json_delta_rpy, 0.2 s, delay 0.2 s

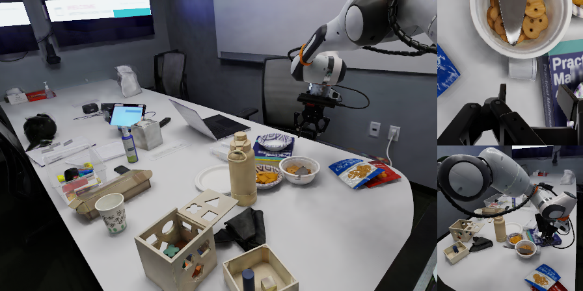R 591 -377 130, 3 28 -96, 91 39 15, 60. Camera 37 523 613, 71 -56 -43, -65 -75 -10

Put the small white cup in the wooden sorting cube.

{"arm": {"position": {"x": 0.0, "y": 0.0, "z": 0.4}, "grip": 0.68}}
